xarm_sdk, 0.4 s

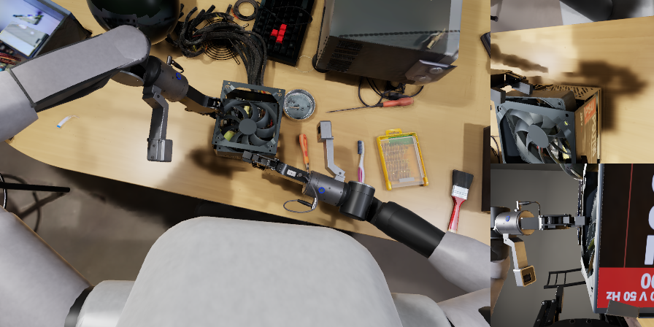R 269 24 128, 30 95 0, 1 0 -100, 37. L 373 105 120, -2 -49 -87, 10 87 -49, 12. Camera 120 25 834, 19 1 -98, 5 -100 0
right.set_servo_cartesian([268.6, 23.6, 128.5, -89.9, -0.6, -17.7])
right.set_gripper_position(453)
left.set_servo_cartesian([372.8, 104.7, 120.4, -150.9, 1.7, 174.3])
left.set_gripper_position(144)

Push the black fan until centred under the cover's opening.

right.set_servo_cartesian([270.2, 24.1, 128.0, -89.9, -0.5, -17.9])
right.set_gripper_position(457)
left.set_servo_cartesian([372.8, 104.7, 120.5, -150.8, 1.7, 174.3])
left.set_gripper_position(0)
